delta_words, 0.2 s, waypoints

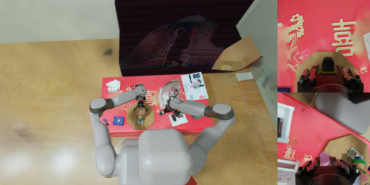R 189 1333 368, -29 96 -2, -84 -26 -48, 24. L -3 1301 499, 1 99 14, 100 -1 -4, 46. Camera 1491, -2 91 41, 100 2 0

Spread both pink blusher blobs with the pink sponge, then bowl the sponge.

R right 36 down 6 away 1 tipaway 2 ccw 3 tipright 3 close 6 L left 12 up 35 near 2 tipaway 1 ccw 1 tipright 1 close 12
